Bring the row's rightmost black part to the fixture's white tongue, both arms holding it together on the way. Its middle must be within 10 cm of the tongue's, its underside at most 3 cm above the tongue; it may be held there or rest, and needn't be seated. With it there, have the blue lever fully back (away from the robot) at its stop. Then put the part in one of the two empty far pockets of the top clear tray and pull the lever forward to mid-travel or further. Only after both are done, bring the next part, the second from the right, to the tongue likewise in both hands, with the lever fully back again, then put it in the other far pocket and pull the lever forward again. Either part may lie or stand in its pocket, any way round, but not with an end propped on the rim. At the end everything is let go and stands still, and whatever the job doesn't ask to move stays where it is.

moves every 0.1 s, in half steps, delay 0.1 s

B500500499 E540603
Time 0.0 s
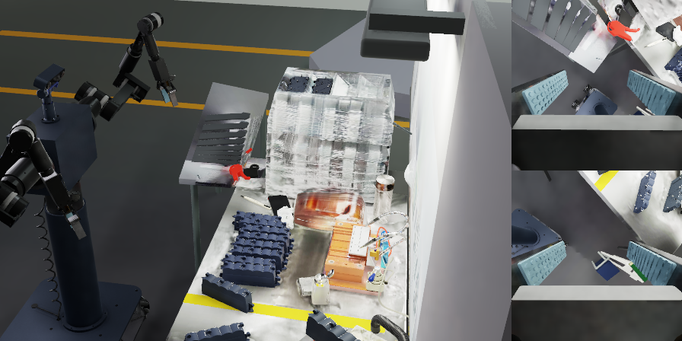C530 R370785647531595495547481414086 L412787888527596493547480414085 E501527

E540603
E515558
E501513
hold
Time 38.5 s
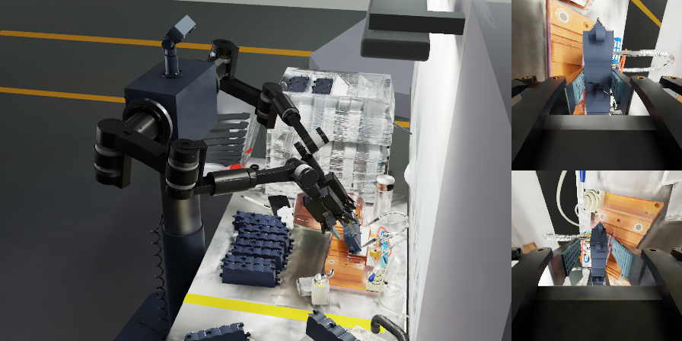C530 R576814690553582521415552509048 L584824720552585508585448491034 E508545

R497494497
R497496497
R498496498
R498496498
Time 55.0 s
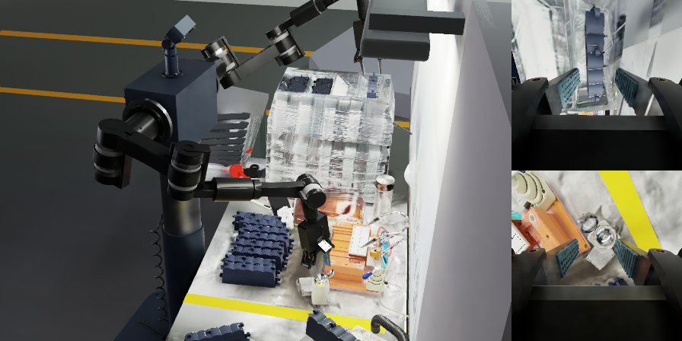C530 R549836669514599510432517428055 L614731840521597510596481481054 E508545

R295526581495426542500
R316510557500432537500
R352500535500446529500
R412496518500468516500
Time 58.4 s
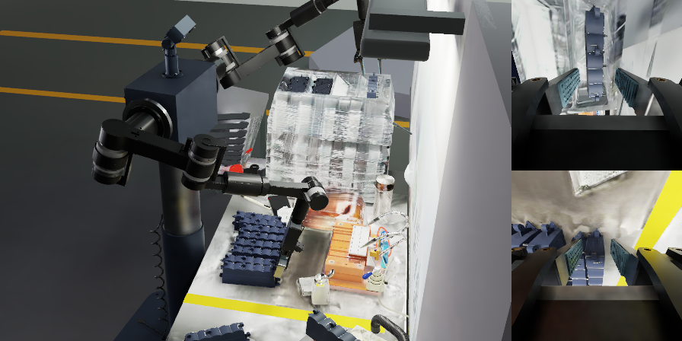C530 R520848683474596504485500401043 L614731840521597510596481481054 E508545

R498506500
R500506500
R500506500
R500506500
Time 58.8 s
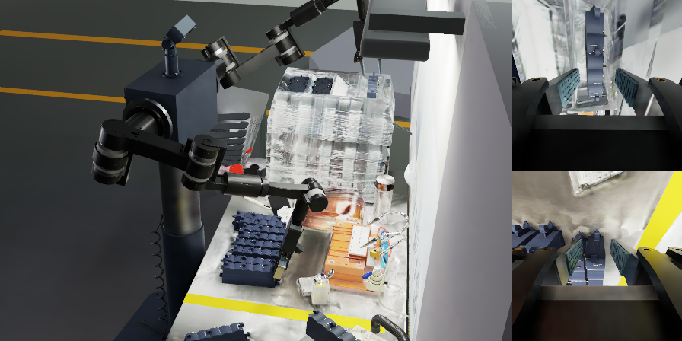C530 R520849683474596504485500401043 L614731840521597510596481481054 E508545

R500506500
R500504500
R500504500
R500504500
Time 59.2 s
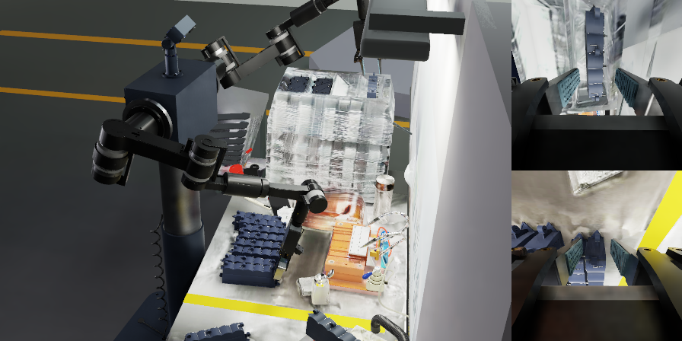C530 R520850683474596504485500401043 L614731840521597510596481481054 E508545

R498504500
R500504500
R500504498
R500504500
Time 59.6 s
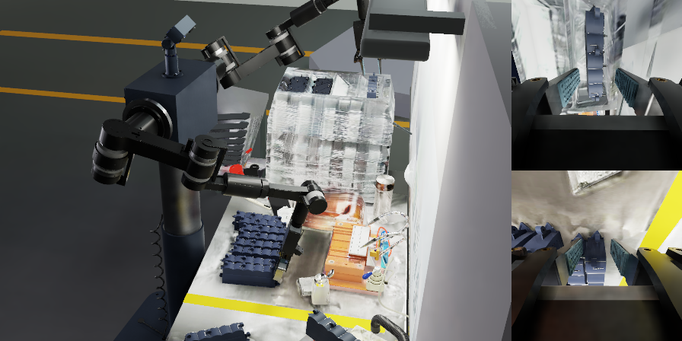C530 R519851683474596504485500401043 L614731840521597510596481481054 E508545

R500506498
R500506498
hold
hold
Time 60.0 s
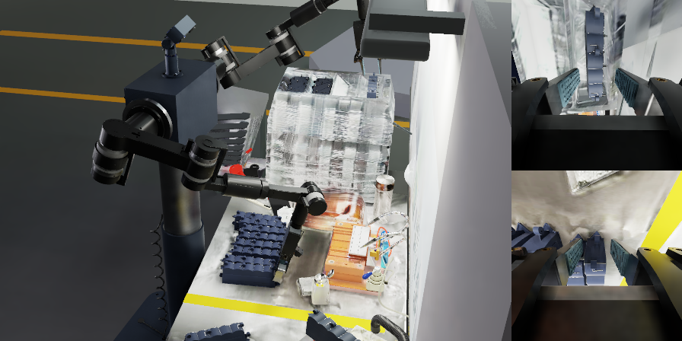C530 R519852683474596504485500401043 L614731840521597510596481481054 E508545

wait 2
R494506501
R490510502
R490512502
R492512502
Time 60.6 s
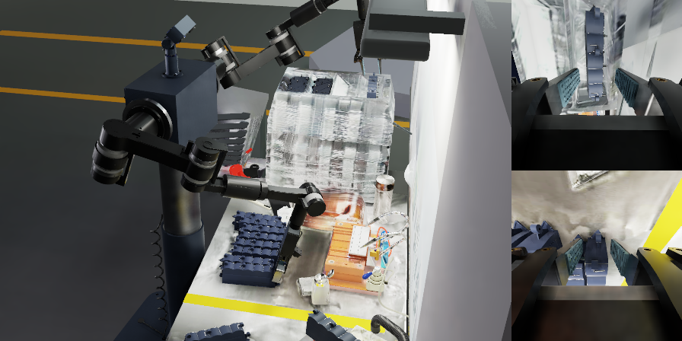C530 R518854683474597504486500401043 L614731840521597510596481481054 E508545

R494508501
R498502500500502500495
R500500500500502500495
R500500500500500500491
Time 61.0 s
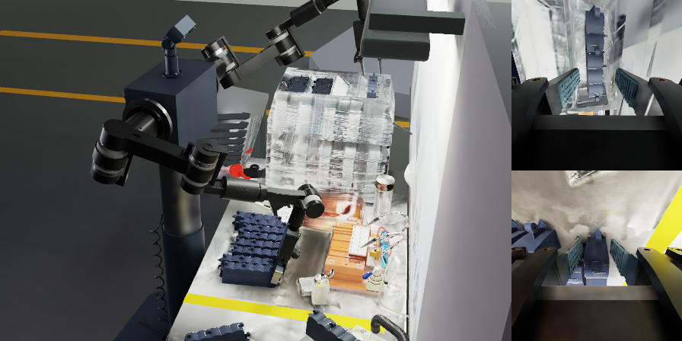C530 R517855683474597504485500401041 L614731840521597510596481481054 E508545

R500500500500500500491
R500498500500500500491
R500498500500500500491
R500500500500500500495
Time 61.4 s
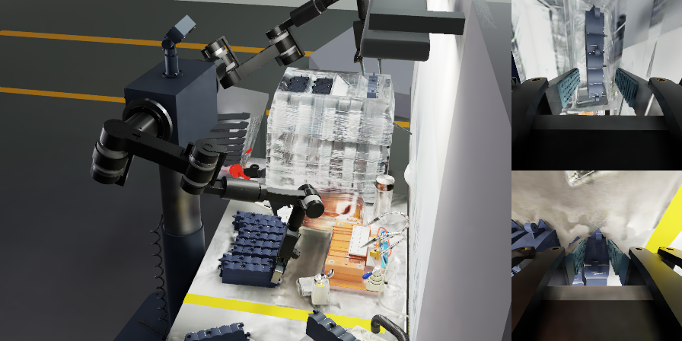C530 R517855684474597504485500401034 L614731840521597510596481481054 E508545

R500500500500500500495
R499498494500500500495
R498500490500500500506
R500500490
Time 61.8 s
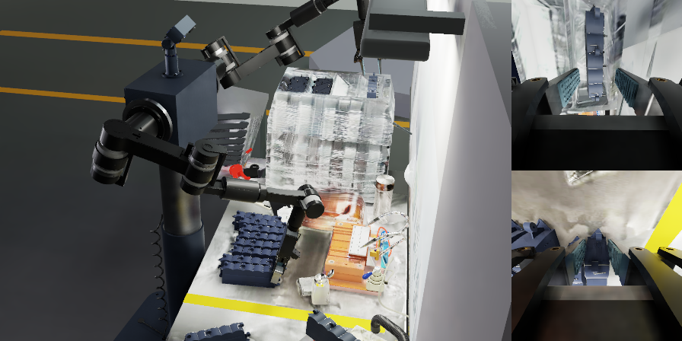C530 R517855683474597504485500401034 L614731840521597510596481481054 E508545

R500500490
R498500490
R498500492
R498500492
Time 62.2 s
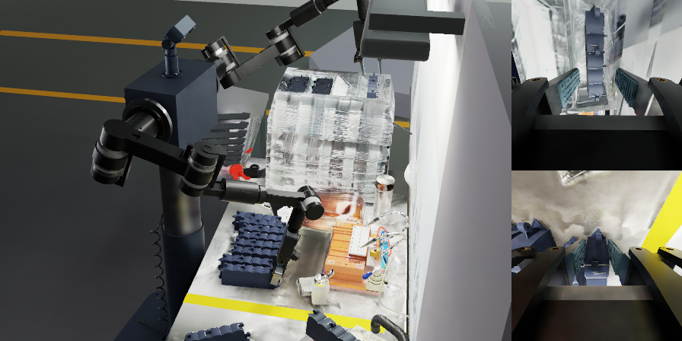C530 R517855681474597504485500401034 L614731840521597510596481481054 E508545

R498500492
R501498494
R501498496
R499500496
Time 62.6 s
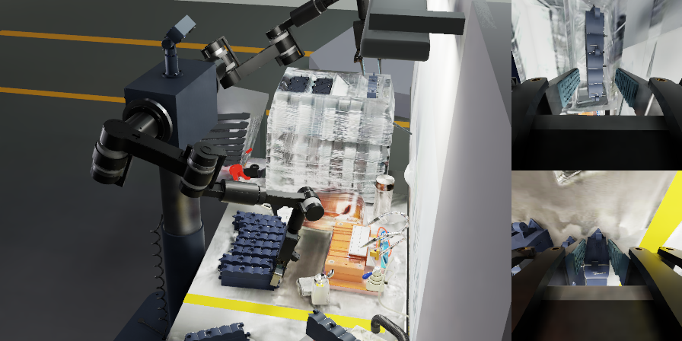C530 R517855680474596504485500401034 L614731840521597510596481481054 E508545

R499500494
R499500494
R499500496
R499500494
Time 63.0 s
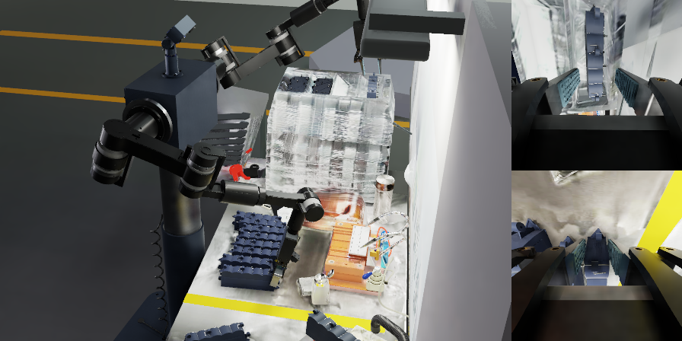C530 R516855679474596504485500401034 L614731840521597510596481481054 E508545

R499500494
R499500494
R499500496
R499500494
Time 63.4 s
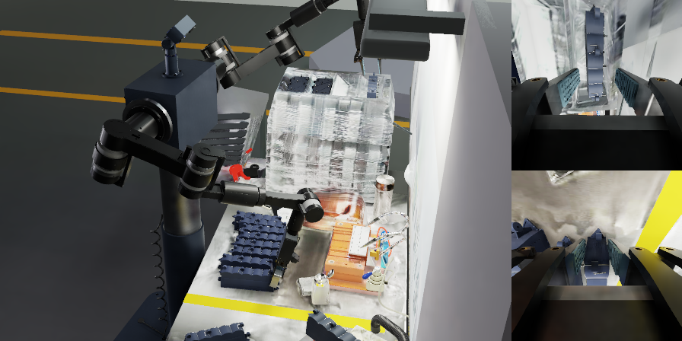C530 R516855678474596504485500401034 L614731840521597510596481481054 E508545

R501500496
R502500498500500500525
R500498500500500500525
R500498500500500500520
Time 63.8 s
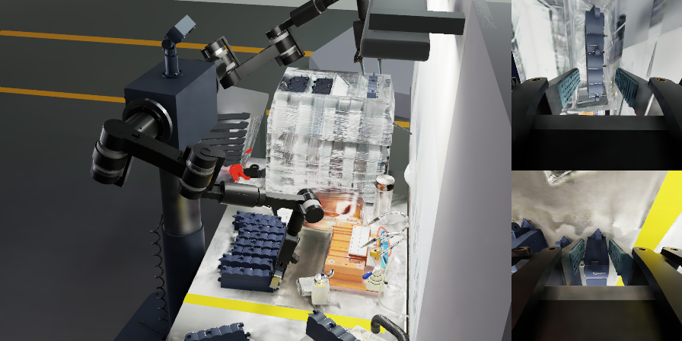C530 R516855677474596504485500401045 L614731840521597510596481481054 E508545

R500500500500500500505
hold
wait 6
R498488500
R498476500
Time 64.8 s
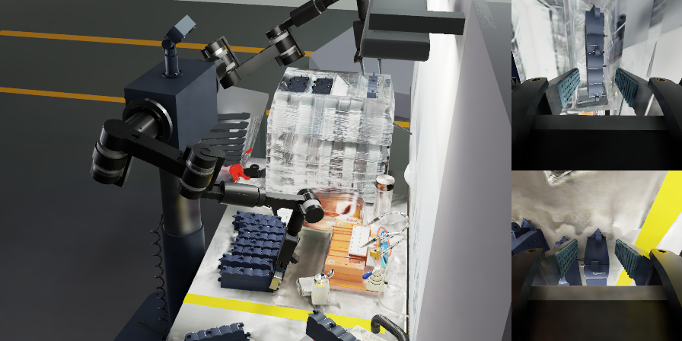C530 R516855677474596504485500401057 L614731840521597510596481481054 E508545

R500470500
R498474500
R490480500
R482482504
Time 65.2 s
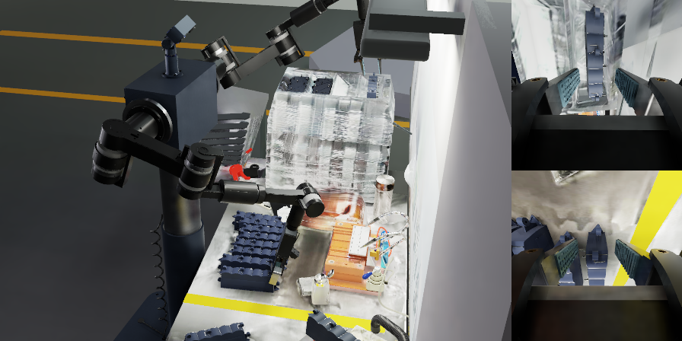C530 R515850678474597504485500401057 L614731840521597510596481481054 E508545

R480482502
R484486502
R480494500
R474500504
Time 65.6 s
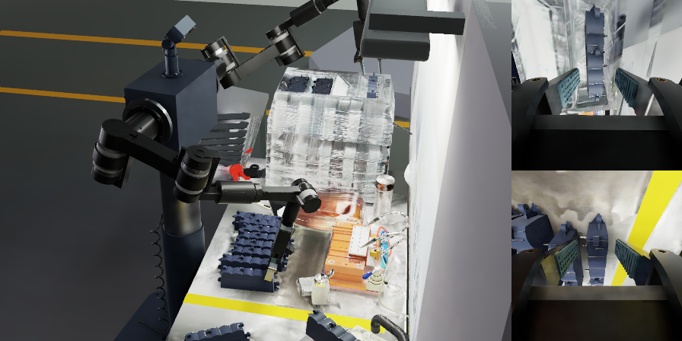C530 R511847678474597504485500401057 L614731840521597510596481481054 E508545

R476502503
R478510503
R478516501
R480516500
